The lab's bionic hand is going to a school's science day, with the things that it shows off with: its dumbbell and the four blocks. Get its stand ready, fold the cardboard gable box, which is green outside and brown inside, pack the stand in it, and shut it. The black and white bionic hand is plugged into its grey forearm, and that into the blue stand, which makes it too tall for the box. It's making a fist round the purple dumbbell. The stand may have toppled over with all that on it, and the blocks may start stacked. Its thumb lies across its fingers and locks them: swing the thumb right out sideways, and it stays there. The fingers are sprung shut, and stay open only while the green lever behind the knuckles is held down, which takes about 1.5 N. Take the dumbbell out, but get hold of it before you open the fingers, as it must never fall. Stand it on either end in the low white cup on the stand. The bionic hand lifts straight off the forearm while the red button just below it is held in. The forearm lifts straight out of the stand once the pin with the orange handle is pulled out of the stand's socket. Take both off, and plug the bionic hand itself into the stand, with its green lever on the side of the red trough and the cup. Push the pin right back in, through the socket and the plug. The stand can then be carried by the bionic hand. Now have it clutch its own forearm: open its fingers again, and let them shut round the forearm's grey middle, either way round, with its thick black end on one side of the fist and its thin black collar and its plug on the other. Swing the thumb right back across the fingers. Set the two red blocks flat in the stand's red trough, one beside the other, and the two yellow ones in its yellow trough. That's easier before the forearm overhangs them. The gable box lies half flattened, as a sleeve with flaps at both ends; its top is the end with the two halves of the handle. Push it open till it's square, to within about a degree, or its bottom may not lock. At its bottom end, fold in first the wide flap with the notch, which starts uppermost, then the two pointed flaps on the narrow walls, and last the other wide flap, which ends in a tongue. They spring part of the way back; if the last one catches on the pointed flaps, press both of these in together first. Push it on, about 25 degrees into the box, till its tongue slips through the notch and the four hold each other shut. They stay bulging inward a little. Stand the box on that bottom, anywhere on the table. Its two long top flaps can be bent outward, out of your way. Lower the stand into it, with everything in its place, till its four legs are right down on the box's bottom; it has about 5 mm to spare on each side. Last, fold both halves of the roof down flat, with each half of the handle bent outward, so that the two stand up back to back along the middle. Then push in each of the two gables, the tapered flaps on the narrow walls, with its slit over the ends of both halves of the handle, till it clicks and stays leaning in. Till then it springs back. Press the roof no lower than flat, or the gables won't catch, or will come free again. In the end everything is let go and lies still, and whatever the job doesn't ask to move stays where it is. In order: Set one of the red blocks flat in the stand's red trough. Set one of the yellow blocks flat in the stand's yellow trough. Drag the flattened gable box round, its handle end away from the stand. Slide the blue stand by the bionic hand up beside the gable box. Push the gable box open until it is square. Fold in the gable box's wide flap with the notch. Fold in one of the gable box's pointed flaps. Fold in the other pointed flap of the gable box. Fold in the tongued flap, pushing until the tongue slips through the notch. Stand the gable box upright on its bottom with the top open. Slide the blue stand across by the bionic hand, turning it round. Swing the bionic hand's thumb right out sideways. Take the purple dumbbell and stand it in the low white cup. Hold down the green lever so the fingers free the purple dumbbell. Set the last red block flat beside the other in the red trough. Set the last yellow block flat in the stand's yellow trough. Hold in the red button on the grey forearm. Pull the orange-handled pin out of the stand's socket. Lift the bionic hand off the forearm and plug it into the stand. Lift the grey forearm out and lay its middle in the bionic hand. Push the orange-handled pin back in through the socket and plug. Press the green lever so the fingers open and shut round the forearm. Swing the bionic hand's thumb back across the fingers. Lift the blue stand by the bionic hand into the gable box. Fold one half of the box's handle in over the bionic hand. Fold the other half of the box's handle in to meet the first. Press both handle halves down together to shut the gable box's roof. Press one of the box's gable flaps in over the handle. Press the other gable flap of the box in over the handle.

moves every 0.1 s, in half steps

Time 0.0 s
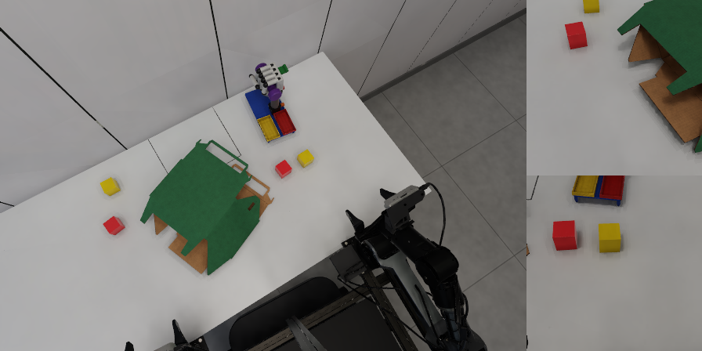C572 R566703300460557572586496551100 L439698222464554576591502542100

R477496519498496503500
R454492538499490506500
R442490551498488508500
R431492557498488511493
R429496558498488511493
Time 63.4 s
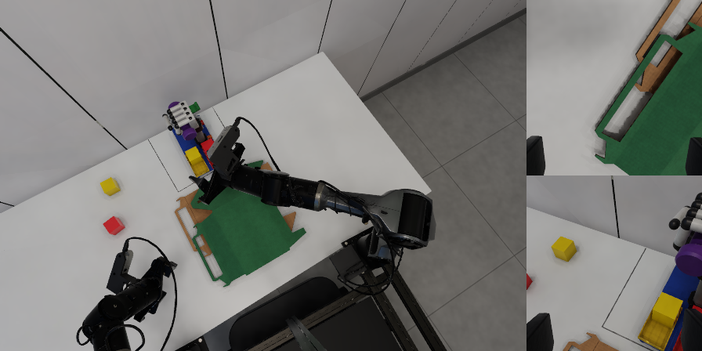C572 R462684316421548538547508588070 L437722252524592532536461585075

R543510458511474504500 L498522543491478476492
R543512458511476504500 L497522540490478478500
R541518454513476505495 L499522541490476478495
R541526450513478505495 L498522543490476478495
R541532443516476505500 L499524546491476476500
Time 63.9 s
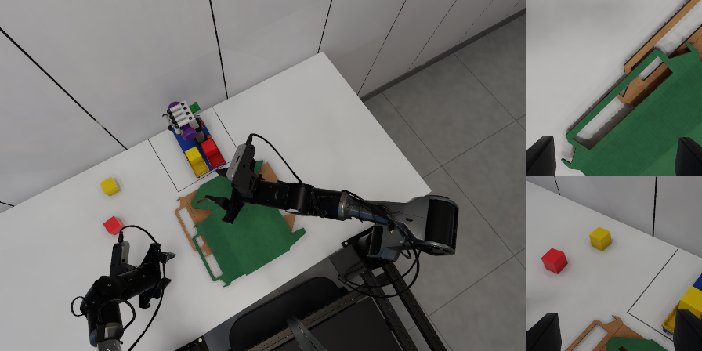C572 R470687304413542525530506595062 L436727260532590530517464592065

R539538442519478504500 L499526546493476477495
R538542444520480502500 L500526547492476479495
R537548445521482501500 L500526547492474479500
R526534469516490500500 L500518535493482484500
R524538472518492497492 L500518535493482484495
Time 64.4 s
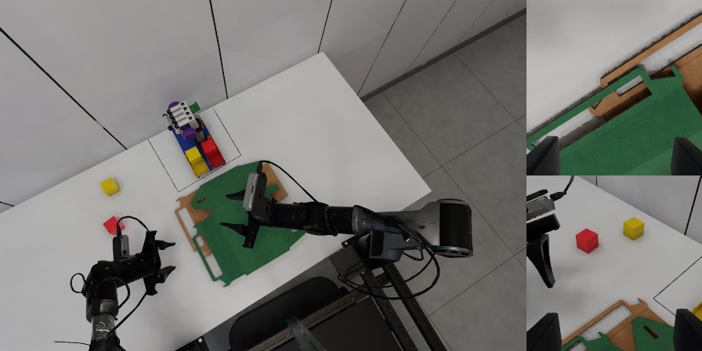C572 R477695291408537516516498599060 L435733268539587530498468595059

R527544467519490495492 L501520538491480483495
R532556454523488493500 L501526545491476481500
R524544472517492494500 L501518533495482485500
R522546474520492493500 L500520535495482485495
R524552468521488492500 L500522539494480483495
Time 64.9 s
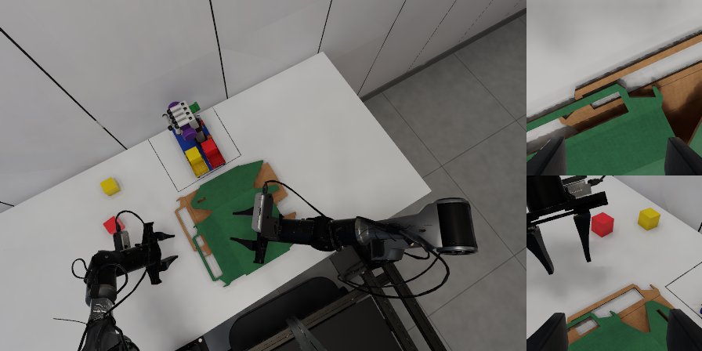C572 R482703282408537513508487599054 L434737274543585531483474595052

R527564458526486488500 L500526547491476481500
R528574456528484484493 L502530552489472479495
R529582459532486482493 L501532554489470479495
R525578466529486482500 L500530551491472481500
R525578466533486480500 L500534556492470479494
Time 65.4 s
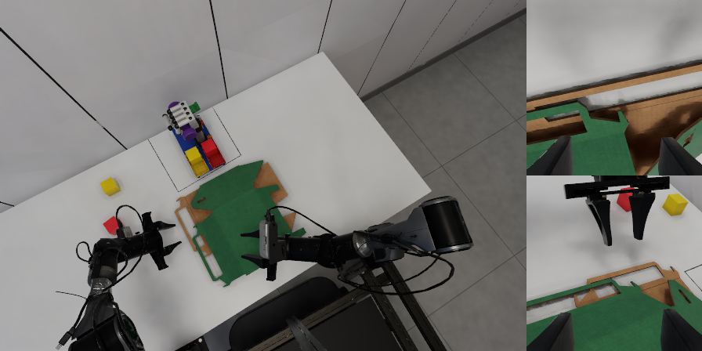C572 R487716271409541509496470595048 L433744284547582534462484591045

R525582466536484479500 L500536563490466478495
R519566476532488482500 L502530552492474482500
R519568479532488482500 L500532556491470481494
R521572473535486481500 L499534560492468479494
R518562481529488482500 L501528549492474482500
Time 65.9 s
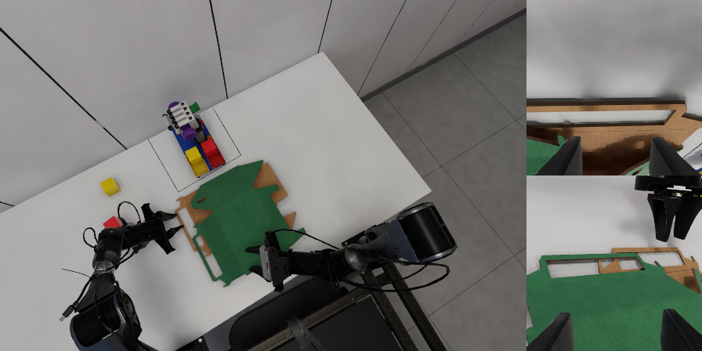C572 R491727263413548509483453587048 L432752295549578539443495582036

R517562482529488482494 L503516530495484488500
R515558486529488482494 L505504512499494495500
R516558484531488483500 L505500508
R511542493522492487500 L504500505
R509538496519494488500 L504500505
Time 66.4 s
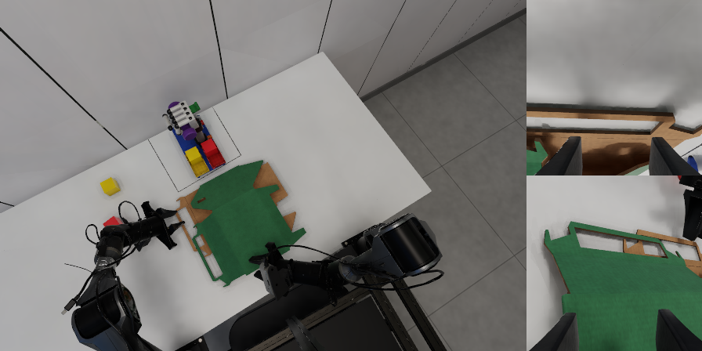C572 R493736259416553511474442577042 L432753297549577540439497579036

R509534496518494490500 L505500503
R508534495518492490500 L505500503
R506532497515494490500 L504500500
R506530497512494491500
R506528497512496491500
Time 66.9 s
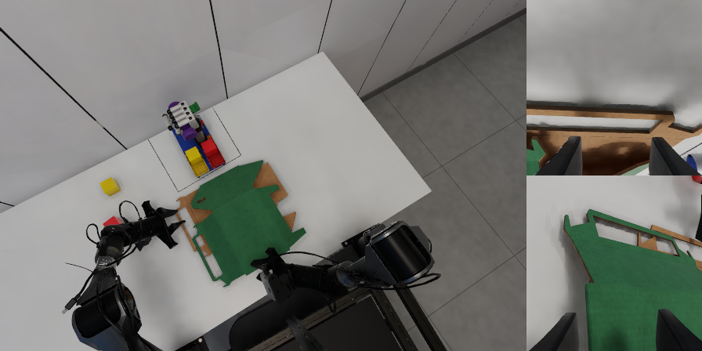C572 R495740257417554512468437571042 L432753298549577541439497579036

R504526498512496491500
R504526498512496491500
R502520501510496492500
R501516503508498495500
R500512504505500496500
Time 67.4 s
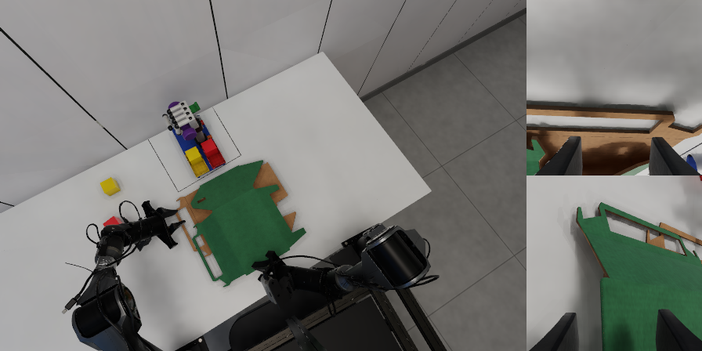C572 R496742256418555513466434567042 L432753298549577541439497579036

R500512504503500495500
R500512504503500495500
R500512504503500495500
R501512503503500495500
R501508503
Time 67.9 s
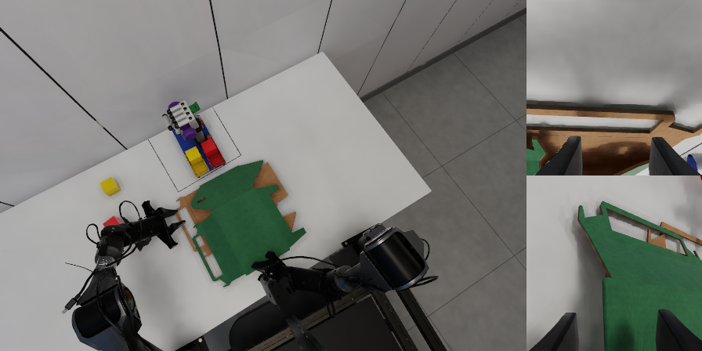C572 R495743256418556513465433566042 L433753297550577541439497579036

R501506503
R501504503
hold
hold
hold
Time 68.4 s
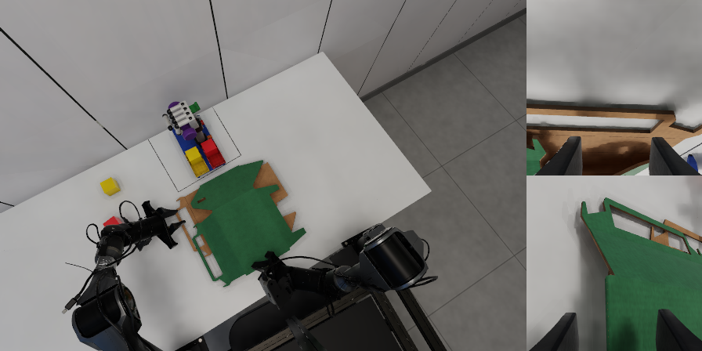C572 R496743256419557513464433566042 L433753297550577541439497579036

hold
R492504505 L507508500
R486508508 L514514496
R482512510 L511520497
R480510507 L504524498
R478508506 L497524501
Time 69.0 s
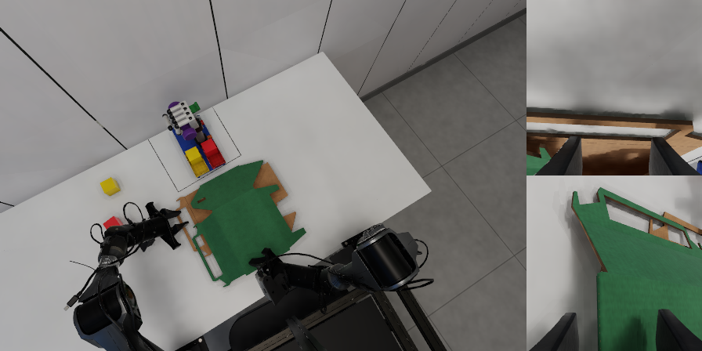C572 R493746259420558515465434566042 L435755297551576540439499579036

R475508506 L495524501
R478506506 L494524494498500503500
R481506505 L493524491497500505500
R484504504 L494524487494500506500
R488502500 L491530483493500508500
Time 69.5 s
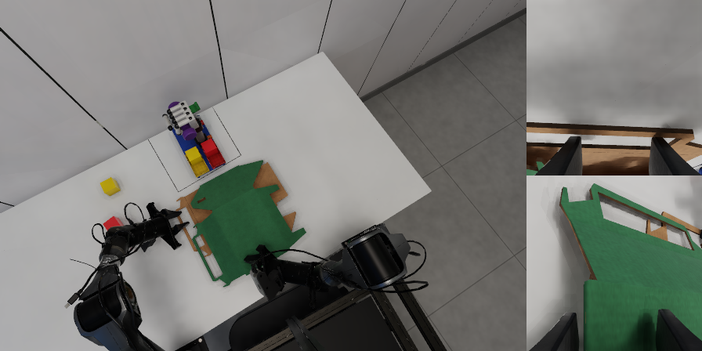C572 R490748261420558515464434566042 L435757297551576540439499580036

R492498498 L491534481491500507500
R496496495 L490536478490500508500
R496494495 L494538475489500507500
R496494495 L493536477490500508500
R496494495 L493536477490502508500
R496494495 L493536477490502508500
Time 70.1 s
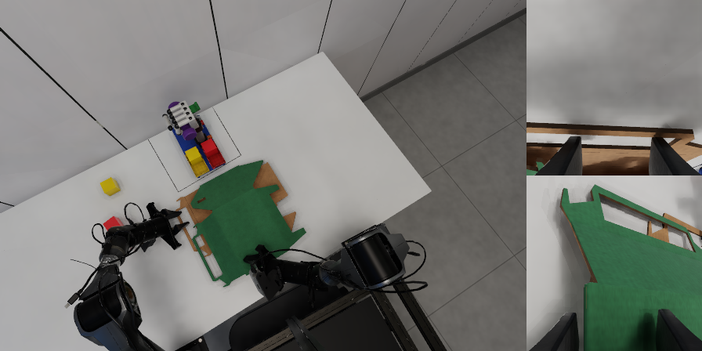C572 R489748261420558514464434566042 L435757297551576540439498580036

R497496498 L493536477491500507500
R497496498 L493536477491500507500
R498496499 L493536477490502508500
L492536479490500508500
L493536477491500507500
L493536477491502507500
R495484509 L493536477490502508500
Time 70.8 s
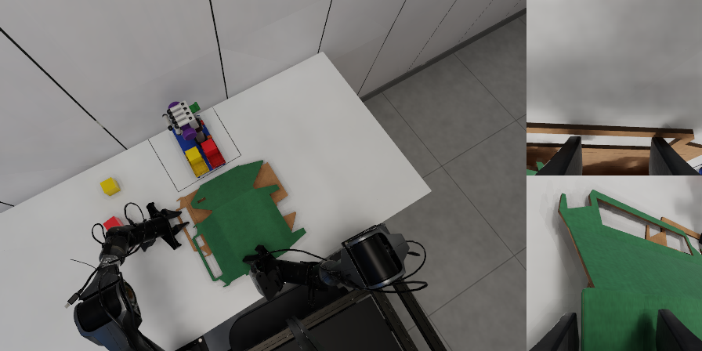C572 R489747261419557514465434566042 L435757297551576540439498580036

R491470515 L493536477489500507500
R487460522 L493536477490500506500
R484458528 L493536477491500507500
R481456533 L493536477491500507500
R480454534 L493536477490500508500
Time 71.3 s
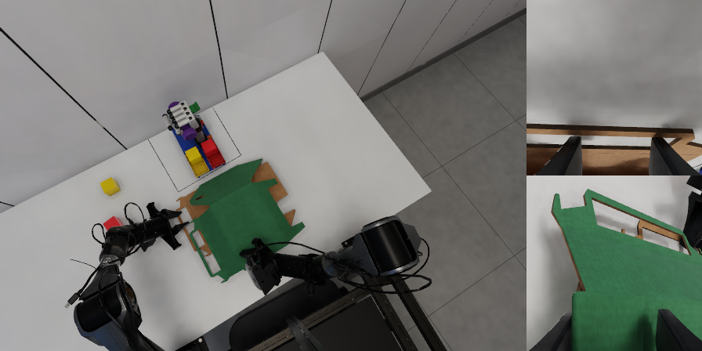C572 R486741265420558513464434566042 L435757297551576540440498580036

R479456536 L493536477490500506500
R478458538 L492536479490500506500
R477460540 L493536477490500506500
R477462540 L493536477490500506500
R476466541 L493536477490500506500
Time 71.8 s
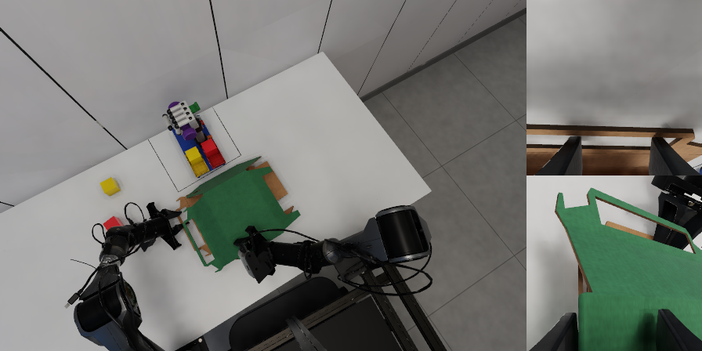C572 R482734272420558513464435567042 L435757297551576540440498580036

R476470541 L493536477490500506500
R481476533 L493536477490500506500
R483482529503500502500 L493536477490500506500
R484484528 L493536477490500506500
R484486528 L493536477490500506500
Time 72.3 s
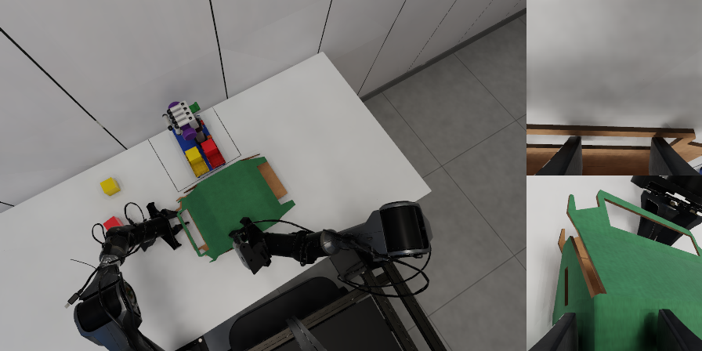C572 R479732277420558513463434565042 L435757297551576540440498580036

R487490522 L493536477490500506500
R489492519 L493536477490500506500
R487494518 L493536477490500506500
R488494521 L493536477490500506500
R488496521 L493536477490500506500
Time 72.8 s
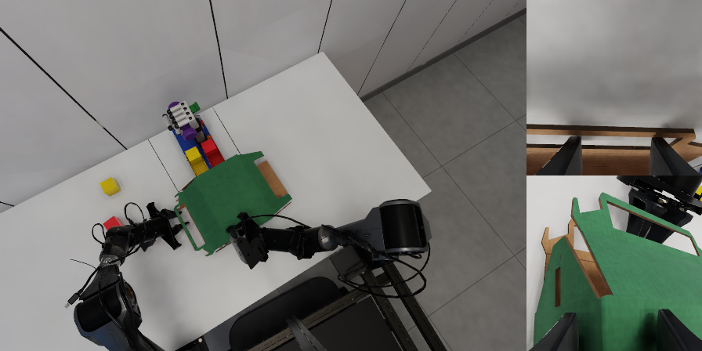C572 R477731280419557513463434565042 L435757297551576540440498580036

R491496515 L493536477490500506500
R493498512 L493536477490500506500
R496498507 L493536477490500506500
R496498507 L493536477490500506500
R497498505 L493536477490500506500
R496498507 L493536477490500506500
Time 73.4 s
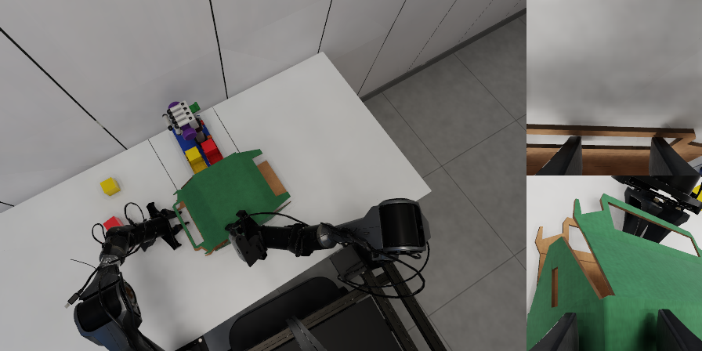C572 R477731282419557513463434565042 L435757297551576540440498580036

R497498505 L493536477490500506500
R498500503 L493536477490500506500
L493536477490500506500
L493536477490500506500
L493536477490500506500
L493536477490500506500
R535474495500500504500 L485498482495498504500
R569448490499502506500 L479458488500498500500
